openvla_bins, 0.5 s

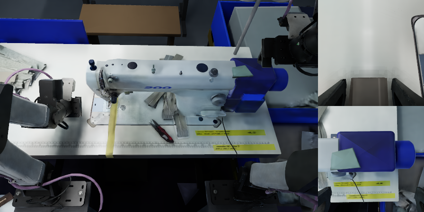R 313 -120 602, -2 6 100, 100 1 2, 90. L -319 -9 850, -4 -17 99, 100 1 4, 48. Camera 758, 4 -52 -85

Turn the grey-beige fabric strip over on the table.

128 128 128 128 128 128 255 128 127 127 129 128 128 121
